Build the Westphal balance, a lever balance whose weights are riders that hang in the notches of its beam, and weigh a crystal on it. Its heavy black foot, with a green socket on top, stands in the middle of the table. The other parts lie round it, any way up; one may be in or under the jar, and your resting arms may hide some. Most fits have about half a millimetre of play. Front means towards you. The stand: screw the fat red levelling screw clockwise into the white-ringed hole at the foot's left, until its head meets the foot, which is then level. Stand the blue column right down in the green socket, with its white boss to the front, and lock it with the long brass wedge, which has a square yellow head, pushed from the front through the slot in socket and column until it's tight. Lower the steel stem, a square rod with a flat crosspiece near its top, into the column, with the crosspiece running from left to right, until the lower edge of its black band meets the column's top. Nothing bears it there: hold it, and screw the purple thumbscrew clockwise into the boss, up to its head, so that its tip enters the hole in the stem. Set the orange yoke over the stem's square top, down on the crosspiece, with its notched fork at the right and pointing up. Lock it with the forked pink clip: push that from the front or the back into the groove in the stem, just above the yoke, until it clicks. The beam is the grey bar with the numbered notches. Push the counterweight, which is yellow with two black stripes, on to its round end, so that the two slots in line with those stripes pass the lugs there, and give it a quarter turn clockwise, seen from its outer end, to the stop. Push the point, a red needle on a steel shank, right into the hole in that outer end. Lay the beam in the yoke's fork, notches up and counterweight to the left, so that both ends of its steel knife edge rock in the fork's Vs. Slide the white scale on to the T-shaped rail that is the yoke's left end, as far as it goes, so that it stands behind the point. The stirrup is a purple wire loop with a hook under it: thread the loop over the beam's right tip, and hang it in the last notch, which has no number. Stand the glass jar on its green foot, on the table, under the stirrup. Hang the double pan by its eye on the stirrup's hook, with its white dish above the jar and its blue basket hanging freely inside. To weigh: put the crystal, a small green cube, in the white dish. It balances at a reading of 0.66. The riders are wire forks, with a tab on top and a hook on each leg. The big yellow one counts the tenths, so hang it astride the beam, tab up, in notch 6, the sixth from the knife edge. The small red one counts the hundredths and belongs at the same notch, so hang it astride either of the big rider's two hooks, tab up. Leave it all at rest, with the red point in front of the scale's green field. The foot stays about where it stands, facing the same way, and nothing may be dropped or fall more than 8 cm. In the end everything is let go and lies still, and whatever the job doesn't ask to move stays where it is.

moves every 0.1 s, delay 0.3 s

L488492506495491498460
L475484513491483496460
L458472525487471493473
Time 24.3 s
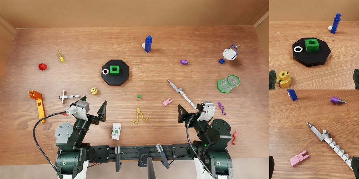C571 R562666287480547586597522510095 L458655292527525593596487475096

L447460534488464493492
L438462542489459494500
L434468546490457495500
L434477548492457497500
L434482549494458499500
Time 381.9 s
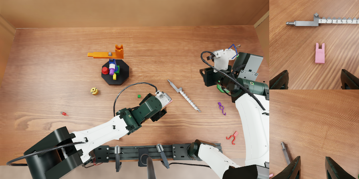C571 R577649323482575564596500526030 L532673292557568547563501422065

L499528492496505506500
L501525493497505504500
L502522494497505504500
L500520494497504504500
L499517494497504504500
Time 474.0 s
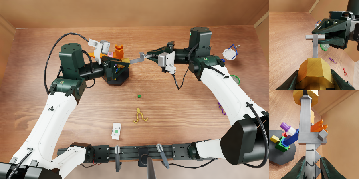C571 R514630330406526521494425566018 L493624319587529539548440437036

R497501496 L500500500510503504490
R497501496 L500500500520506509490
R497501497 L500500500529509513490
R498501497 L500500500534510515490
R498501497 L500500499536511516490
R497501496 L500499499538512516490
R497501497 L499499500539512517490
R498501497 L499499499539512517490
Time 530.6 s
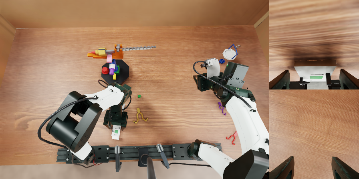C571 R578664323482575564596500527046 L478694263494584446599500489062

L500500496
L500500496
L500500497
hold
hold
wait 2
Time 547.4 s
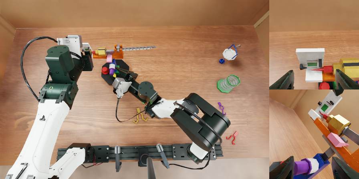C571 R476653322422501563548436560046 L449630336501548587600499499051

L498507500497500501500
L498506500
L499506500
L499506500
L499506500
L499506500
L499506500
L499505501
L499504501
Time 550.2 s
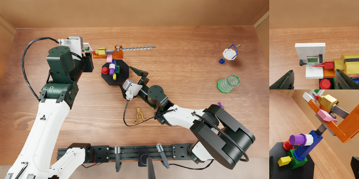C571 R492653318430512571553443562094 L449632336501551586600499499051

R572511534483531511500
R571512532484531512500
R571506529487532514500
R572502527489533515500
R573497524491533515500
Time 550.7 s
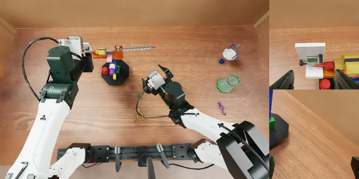C571 R522661326460530586577460550094 L449632336501551586600499499051

R573493521493534515500
R574492515495535515500
R575492510496535514500
R576492503497536514500
R575492499498537513500
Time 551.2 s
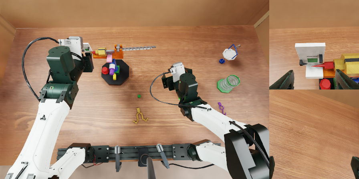C571 R552670332495549587596478519094 L449632336501551586600499499051

R574490493499537513500
R574490489500538512500
R573489482501539511500
R571488478502539509500
R568487472503540508500
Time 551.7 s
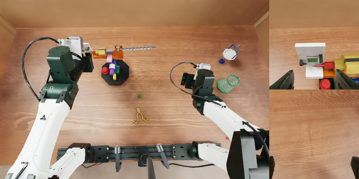C571 R582676328526564572596490475094 L449632336501551586600499499051

R566486468504540507500
R556493483505531504500
R547500500507522502500
R530501508505512501500
R517500506503507500500
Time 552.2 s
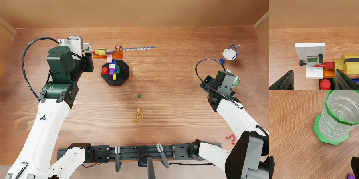C571 R608678314549574547573495432094 L449632336501551586600499499051

R510493507504504499500
R509490508504503499500
R509491508504503499500
R509491508504503499500
R509491507504503499500
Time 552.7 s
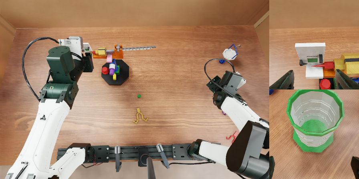C571 R615681313553574542564497423094 L449632336501551586600499499051

R509491508504503499500
R509491507504503499500
R509491507504503499500
R509491507504503499500
R509491507504503499500
R509491508504503499500
R507493506503502499500
R504496504
R504498502
R504498502
R503498502
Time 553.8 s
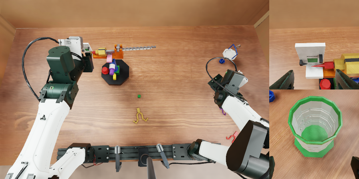C571 R617679314554573543563499422094 L449632336501551586600499499051

R503498502
R503498502
R503498502
R503498502
R503498502
R503498502
R502498501
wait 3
R507506505500502500500
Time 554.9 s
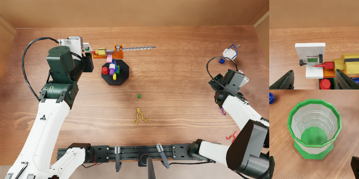C571 R617679315554572543563499422094 L449632336501551586600499499051

R514512509500504500500
R511512507500504500500
R510513505
R510511506
R508510504
R505510503
R504508505
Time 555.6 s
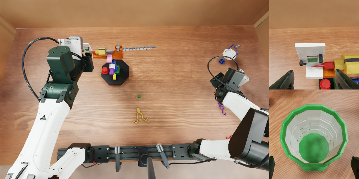C571 R622683318556571542559500420094 L449632336501551586600499499051

R505508505
R502507503
R501506503
R502506505
R503508505
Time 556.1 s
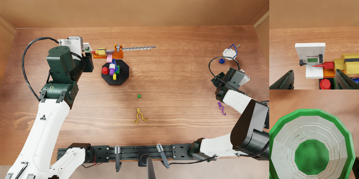C571 R625686319557571540557500418094 L449632336501551586600499499051

R502509505
R499507503
R498504503
R497502503
R497502502
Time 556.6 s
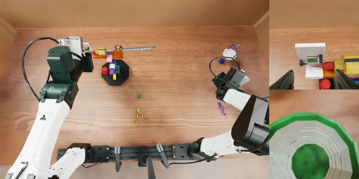C571 R627688321558571540557500418094 L449632336501551586600499499051

R497503502
R497503502
R497503502
R497503502
R497503502
R497503501
R497502501
R498502501
R498501500
hold
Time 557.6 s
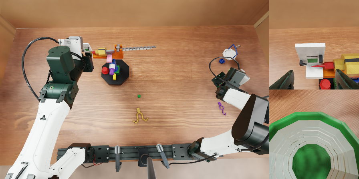C571 R627688321557571541558500419094 L449632336501551586600499499051

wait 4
R499501500499500500460
R499501500499501500460
R500501500500501500474
R500500500500501500488
R499501500499501500488
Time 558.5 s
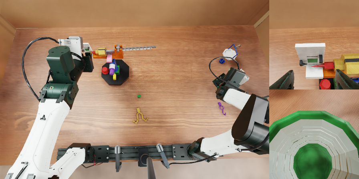C571 R627689321556572541559500419068 L449632336501551586600499499051

R499501500499501500488
hold
hold
hold
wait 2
R501500498
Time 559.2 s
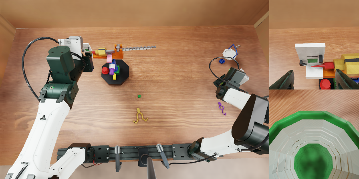C571 R627689321556572541559500419061 L449632336501551586600499499051

R501500498
R501501498
R501501498
R501501498
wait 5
R499487499
R498474499500499500490
R477470504501491499490
R457468513505482498490
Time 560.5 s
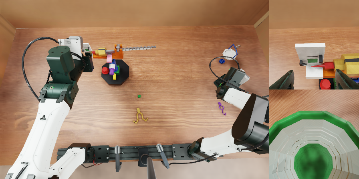C571 R627689321557572540558499419061 L449632336501551586600499499051

R437473521506473498490
R425485518504468500490
R421493517502466501490
R419494517502466501490
R420491519504466501490
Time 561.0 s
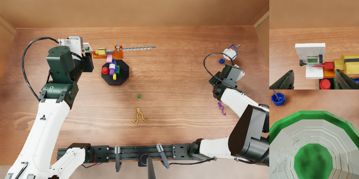C571 R614682323550572547570498429061 L449632336501551586600499499051

R420489518505466501490
R420490516504465501490
R419490515504465501490
R418490515504465502490
R418491516503465502490
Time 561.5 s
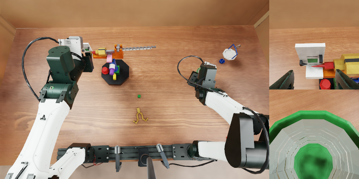C571 R584683330527574562593497464061 L449632336501551586600499499051

R417491519503465502490
R415488522504464503490
R414486521504464503490
R414486520504464504490
R422486516504467504490
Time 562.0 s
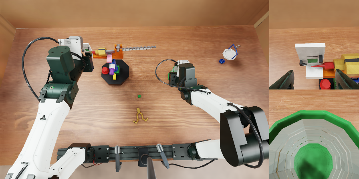C571 R554684334499575567600497504061 L449632336501551586600499499051

R431488511503470503490
R454489505503478503490
R471489502503485503490
R483488501503491504490
R485488502503493504490
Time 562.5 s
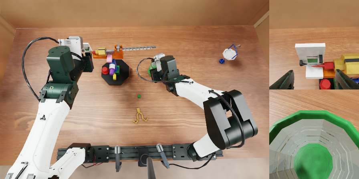C571 R528683341475574563592498539061 L449632336501551586600499499051

R486488502503494504490
R486488502503494504490
R486488502503494504490
R486488502503494504490
R486488502503494504490
R486488502503494504490
R488488502503495503490
R491490502502496502490
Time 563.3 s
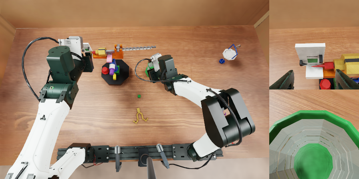C571 R525684341472574561590498544061 L449632336501551586600499499051

R495493502502498502490
R497494501
R498495500
R499496500
R499496500
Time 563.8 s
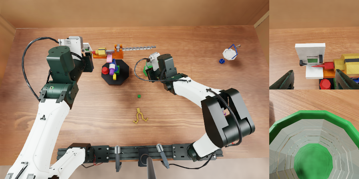C571 R522682342467572561588499548061 L449632336501551586600499499051

R499496500
R499496500
R499496500
R499496500
R500497500
R500497500
R500497500
R500497500
R500503500
R500506500
R501511498499500500490
R502515495497500499490
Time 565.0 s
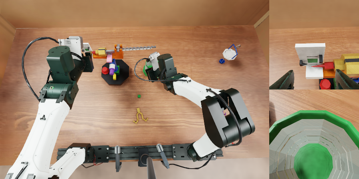C571 R522681342466572561587499549061 L449632336501551586600499499051

R503519494496500499490
R503522493495500498490
R503525492495500498490
R504526492495500498490
R504524492496500498490
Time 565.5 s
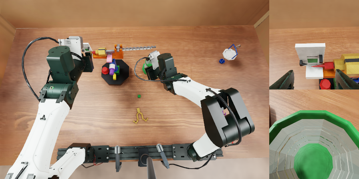C571 R521680344465569563587499549061 L449632336501551586600499499051

R504522490495500498490
R505521490495500498490
R505519490495500498490
R505519490495500498490
R505519490495500498490
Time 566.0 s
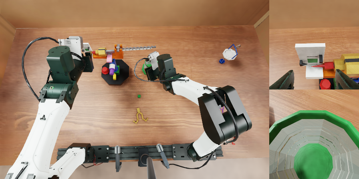C571 R521682344465569563587499549061 L449632336501551586600499499051

R505519490495500498490
R505519490495500498490
R504516492496500498490
R503510496
R502503499
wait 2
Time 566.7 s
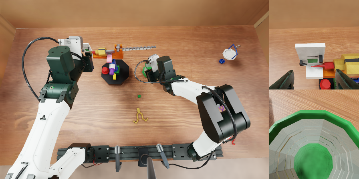C571 R522686342466572561587500549061 L449632336501551586600499499051

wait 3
R501504500
R501506500
R501508500499501500490
R501509500
R501509500500502500490
R501509500
R502510499
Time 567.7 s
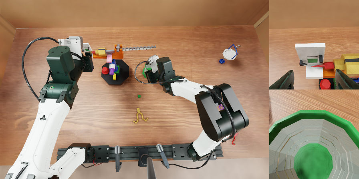C571 R522688341466572560587500549061 L449632336501551586600499499051

R500500500500500500490
R500500500
hold
hold
R500500500500500500534
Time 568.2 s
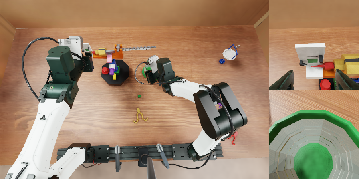C571 R521689342465570562587500549061 L449632336501551586600499499051

R500500500500500500534
R500500500500500500521
hold
hold
hold
hold
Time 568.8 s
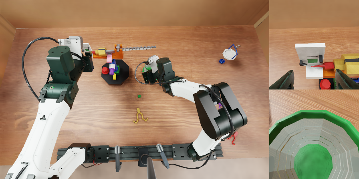C571 R521689342465570562587500549093 L449632336501551586600499499051

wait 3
R501500499
R501498498
R502497497
R502497497
R501497497
R501496498
R501496498
R501496498
R501496498
R501496498
R501495499
R501495500
R500495500
R500497500
R501497500
R501497500
R501497500
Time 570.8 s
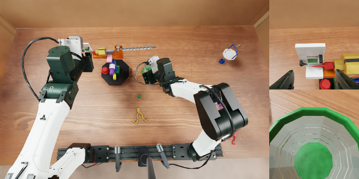C571 R521688342465570562587500550093 L449632336501551586600499499051

R500497500
R500497500
R500497500
R500498500
R500498500
hold
R501498500
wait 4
R503494494
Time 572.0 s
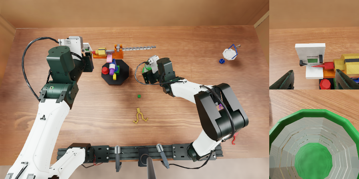C571 R521688342465570562587500550093 L449632336501551586600499499051

R506488489
R508483486
R508481487
R508483486
R509485486
R507491492
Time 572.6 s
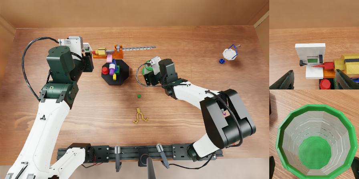C571 R523684338465570562587500550093 L449632336501551586600499499051

R505496498
R504502501
R504504500
R504503501
R504503501
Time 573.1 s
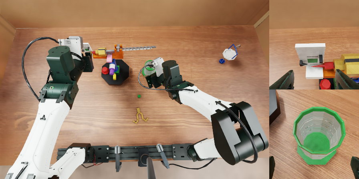C571 R525678333464569562586500551093 L449632336501551586600499499051

R504503501
R504502502
R504502501
R503502502
R503502502
R503502502
R503502502
R503502502
R503502502
R502502501
R501502501
R501502500
R501502500
hold
hold
R500502500
R500502500
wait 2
R514502495494501498462
R528501491489503496462
R545494489485504494481
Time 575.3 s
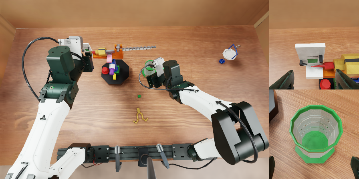C571 R525678334464570562587500550093 L449632336501551586600499499051

R552480492486504494500
R555474496486503494500
R555475496486502494500
R556479495485501493500
R558483494484501492500
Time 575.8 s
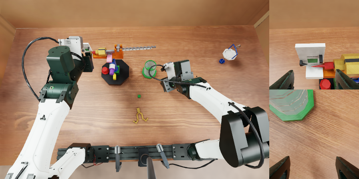C571 R544684323477589540591505542056 L449632336501551586600499499051

R560488494483501491500
R563494492481501490500
R567496491480501488500
R569497490479501487500
R571497489478501486500
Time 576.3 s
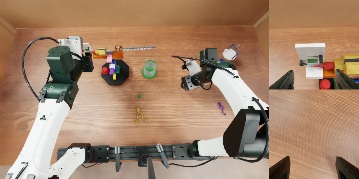C571 R569677315487599511594509532056 L449632336501551586600499499051

R572497488477501486500
R574497487477501486500
R574498485477501486500
R557510485483499488500
R539522486489498490500
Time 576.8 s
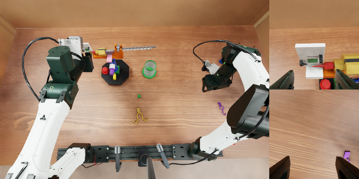C571 R596675308497597477597508522056 L449632336501551586600499499051

R520518491494496494500
R510512494495497496500
R505507496496497498500
R504507498497498498500
R504507498497498499500
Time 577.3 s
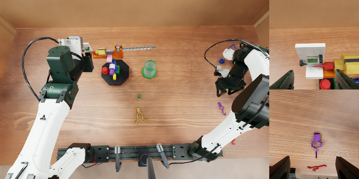C571 R612679303506592461598502519056 L449632336501551586600499499051

R503507498497498499500
R503507498497498499500
R503507498497499499500
R503507498497499498500
R503507498497499498500
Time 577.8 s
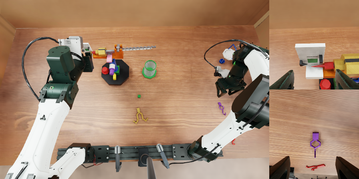C571 R613679302507592461598501520056 L449632336501551586600499499051

R503507498497499499500
R503507498497499499500
R503507498497499499500
R503507498497499499500
R503507498497499499500
R503507498497499499500
R503506499
R502503500
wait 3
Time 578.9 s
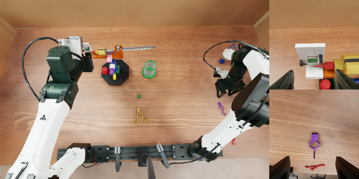C571 R613680302507591458598501521056 L449632336501551586600499499051

R502511495
R503520491500500499500
R502517489
R502514489498501500500
R502513492
R502514491
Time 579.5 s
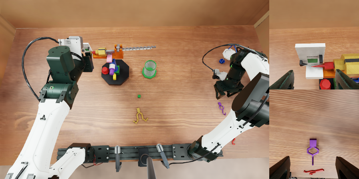C571 R614685301508591459598500521056 L449632336501551586600499499051

R501512491
R501509493498500500500
R500508494
R500508495
R500508494
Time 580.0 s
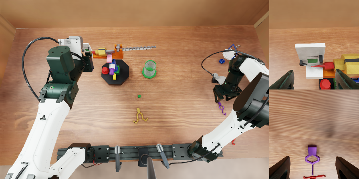C571 R615690298508590458598500520056 L449632336501551586600499499051

R501508494
R501507495
R500505496
R500503497
R500501498
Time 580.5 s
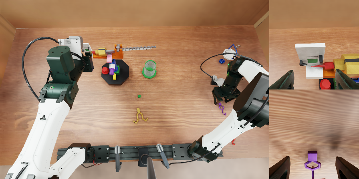C571 R615693296509590458598500520056 L449632336501551586600499499051

hold
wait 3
R500501499499500501460
R500501499499500500460
R500500500500500500465
R500499500500500500483
